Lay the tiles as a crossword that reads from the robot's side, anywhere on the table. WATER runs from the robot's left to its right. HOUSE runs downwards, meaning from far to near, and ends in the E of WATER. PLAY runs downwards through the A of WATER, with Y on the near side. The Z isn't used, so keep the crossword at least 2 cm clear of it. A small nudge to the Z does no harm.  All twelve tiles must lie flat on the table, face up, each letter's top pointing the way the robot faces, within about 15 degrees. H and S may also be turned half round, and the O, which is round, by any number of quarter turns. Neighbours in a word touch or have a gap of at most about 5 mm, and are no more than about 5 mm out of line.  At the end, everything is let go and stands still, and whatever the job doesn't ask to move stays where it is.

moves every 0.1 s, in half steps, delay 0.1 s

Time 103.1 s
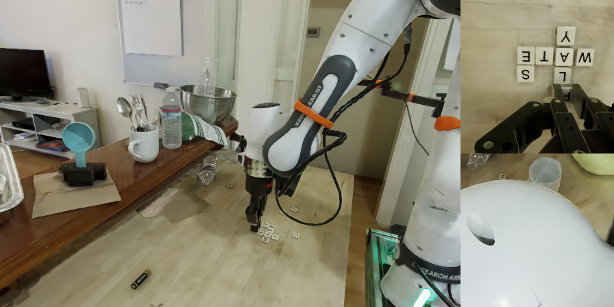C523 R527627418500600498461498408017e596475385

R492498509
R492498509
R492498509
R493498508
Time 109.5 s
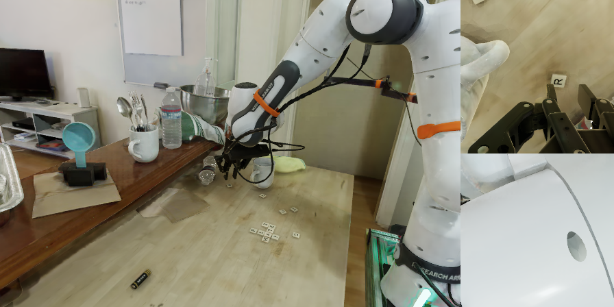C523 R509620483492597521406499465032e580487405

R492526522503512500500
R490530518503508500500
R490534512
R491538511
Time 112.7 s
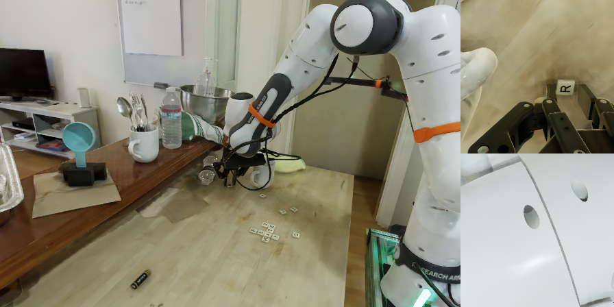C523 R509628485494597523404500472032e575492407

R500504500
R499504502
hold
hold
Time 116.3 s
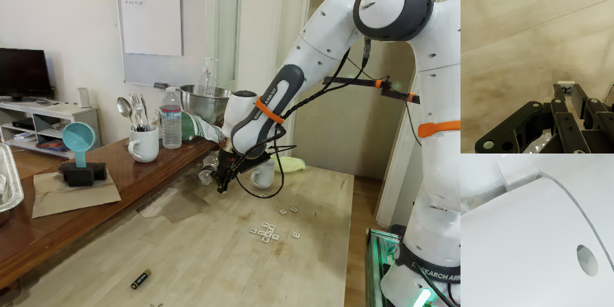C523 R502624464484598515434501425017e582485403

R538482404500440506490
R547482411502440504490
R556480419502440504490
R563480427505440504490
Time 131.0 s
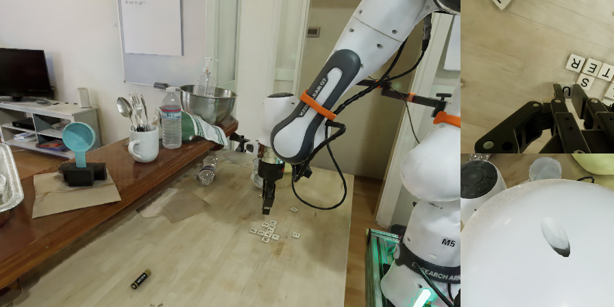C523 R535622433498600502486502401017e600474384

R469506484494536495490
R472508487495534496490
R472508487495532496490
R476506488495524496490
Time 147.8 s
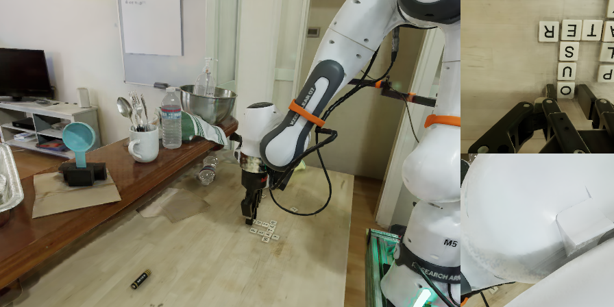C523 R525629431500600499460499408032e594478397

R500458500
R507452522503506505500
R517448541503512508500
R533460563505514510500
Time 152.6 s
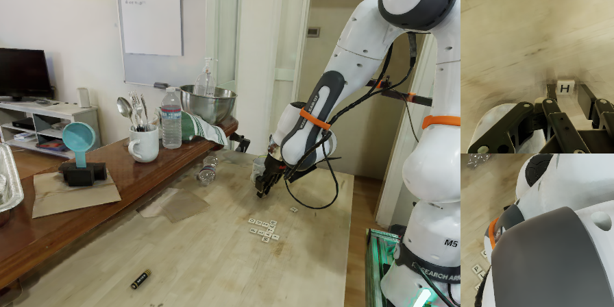C523 R538628469478595522429500429032e597480405

hold
hold
hold
hold
R501500498500500500469
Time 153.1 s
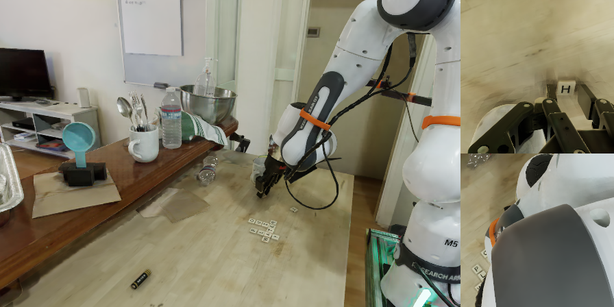C523 R538628469478595522429500429032e597481406

R501500498500500500469
R501500498500500500473
R501500498500500500482
R501500498500500500484
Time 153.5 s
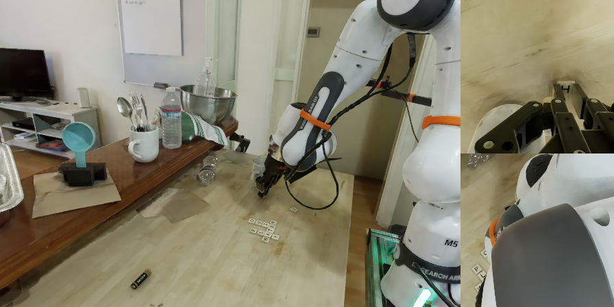C523 R538628469478595522429500429017e597481405

R501500498500500500484
R501480498500500500484
R501458498
R491452479500494500490
R486448459500488497490
R481462431500482494490
R478474412498480493490
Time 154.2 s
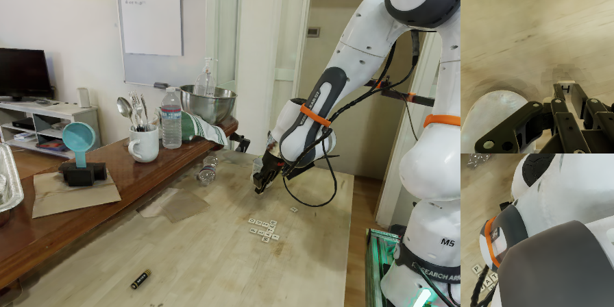C523 R534624467475594522431499428017e599479403

R490484423498482493490
R490488423498482493490
R486490422500480494490
R483490419500478494490
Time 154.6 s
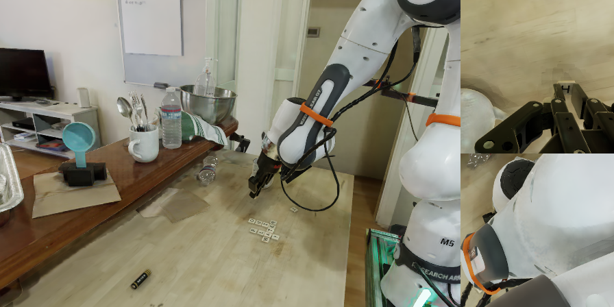C523 R528622456474595519437498422017e598477398

R480490416501478493490
R481488423502476494490
R485488429502478494490
R495488451501484496490
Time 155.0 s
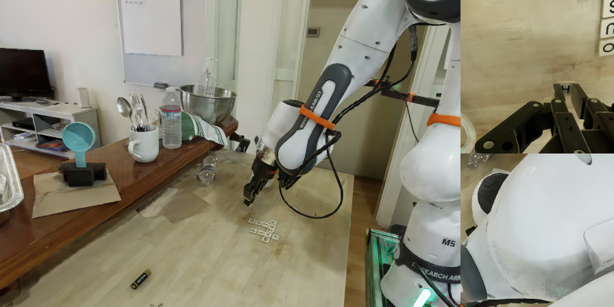C523 R523623444472595516445498416017e597477395

R498492459503484497490
R499496465504482495490
R505496473504484495490
R504500474503484497490
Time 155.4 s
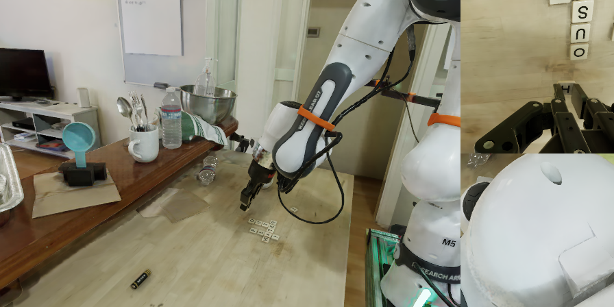C523 R520622438472595514451498413017e597476392

R503500479503482497490
R501502480503484497490
R503502487503488497490
R507508492503490497490
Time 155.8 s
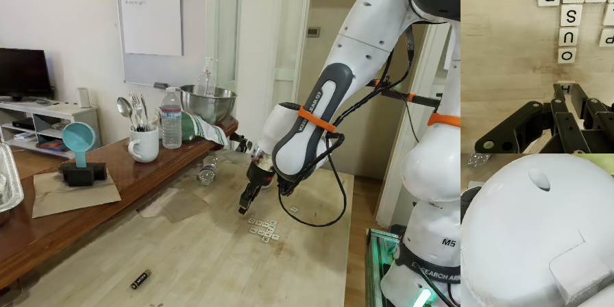C523 R519623434471595512457499410017e596476392

R507514495501492498490
R507518498501494498490
R507520498
R504516498
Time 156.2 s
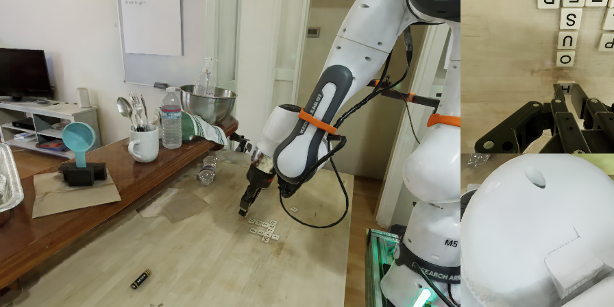C523 R519624434472595512459499409017e595477393

R503510497
R501504498
hold
hold
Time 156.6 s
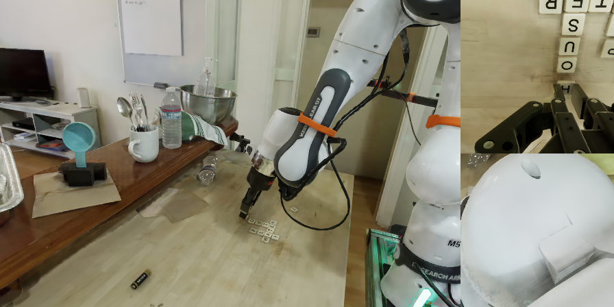C523 R519626433472595512460500408017e594477394

hold
R501504498
R503510497
R503512497
R504512495
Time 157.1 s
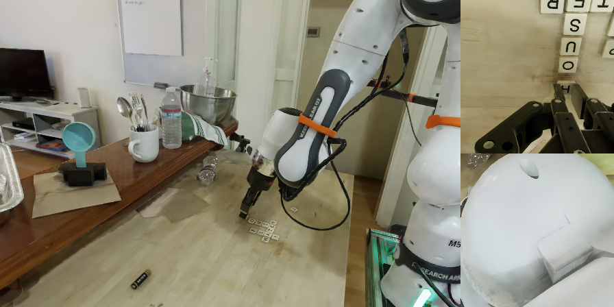C523 R519626434472595512460500408017e594477394

R508512494
R508508497
R508506497
R505504497
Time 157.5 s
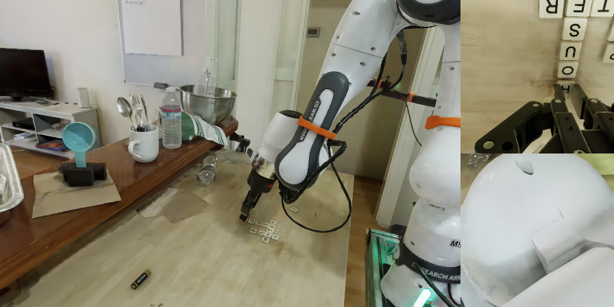C523 R520628433472595512460500408017e593478395

R504502498
hold
hold
hold
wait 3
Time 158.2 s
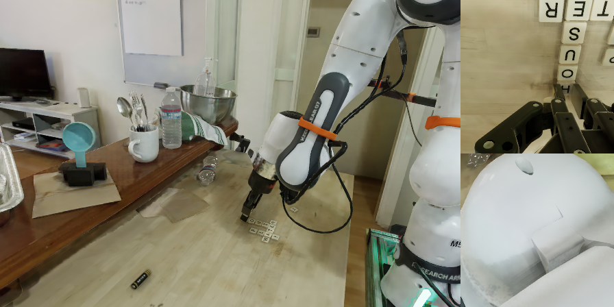C523 R520628433472595512460500408017e593478395

R500500500500500500515
R500498500500500500515
R500498500500500500515
R500498500500500500506
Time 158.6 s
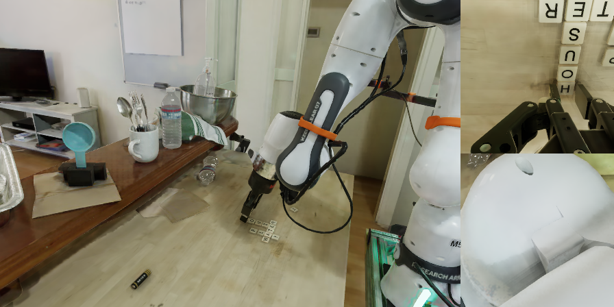C523 R520628433472595512460500408029e593478395

R500480500
R500460500
R508432499496500489540
R521410500493500478540
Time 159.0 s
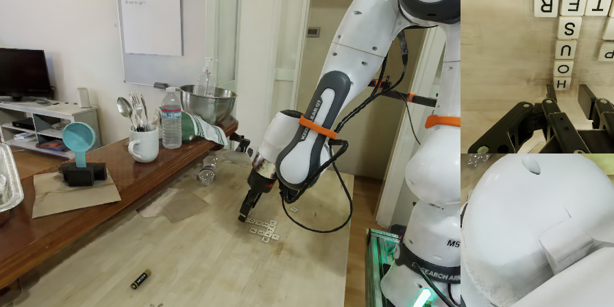C523 R519626432471595511460498409033e594477393

R528388498491498468540
R523370491490494465540
R525366487489494467535
R524368484489496470526
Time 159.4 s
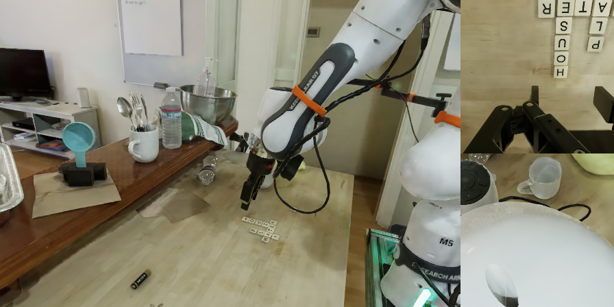C523 R522614433485599506459499409068e600473378

R521384481488498474517
R517400483487498478507
R510432485490500487500
R505458488491500492500
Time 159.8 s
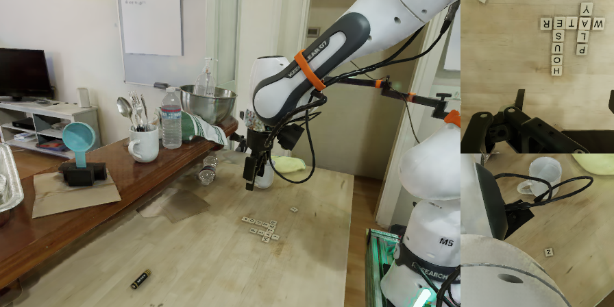C523 R526598432498600503460502409089e605473364

R502478491493498496500
R501488490494498498500
R498488490494498498500
R498488490494498498500
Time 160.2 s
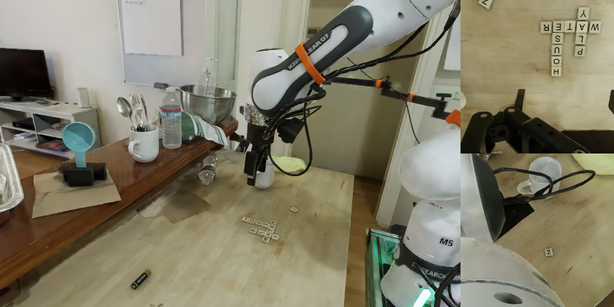C523 R527596431499600502459502409089e606473362

R497488492
R494490495
R495494496
R498498496
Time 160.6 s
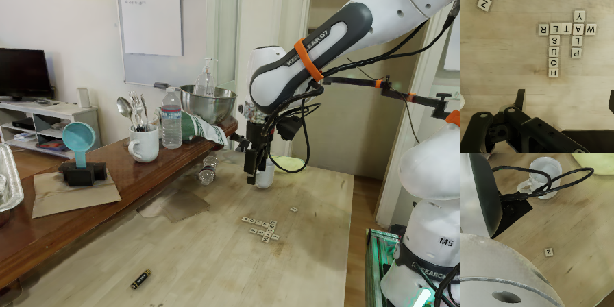C523 R526595431501600500459501409089e606473362

hold
hold
hold
hold
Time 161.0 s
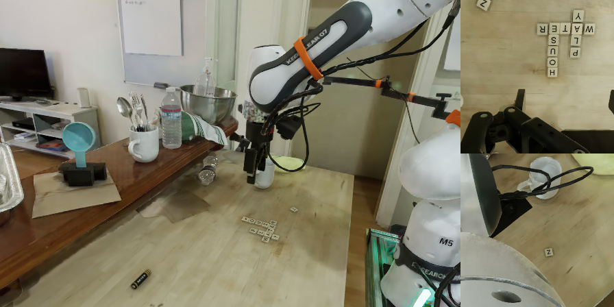C523 R526594430501600500460500408089e606473362

hold
hold
hold
hold
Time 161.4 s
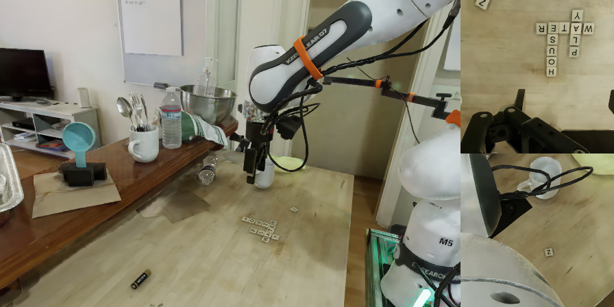C523 R526594430500600499460500408089e606473362

hold
hold
hold
hold
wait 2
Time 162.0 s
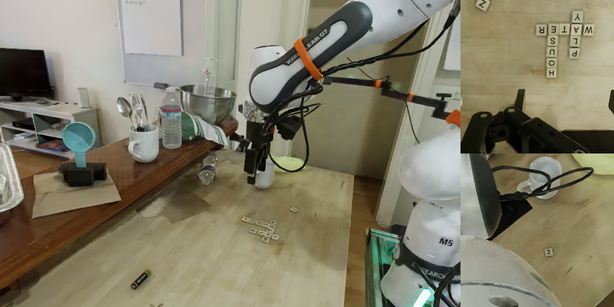C523 R526594430500600500460500408089e606473362

hold
hold
hold
hold
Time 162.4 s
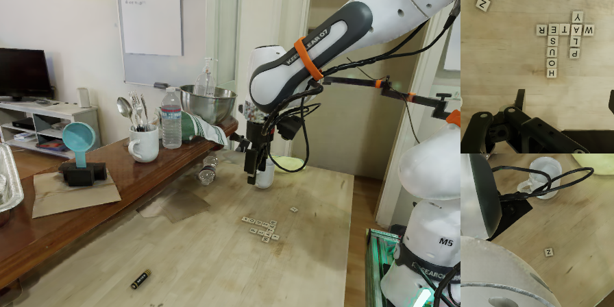C523 R526594430500600500460500408089e606473361

done
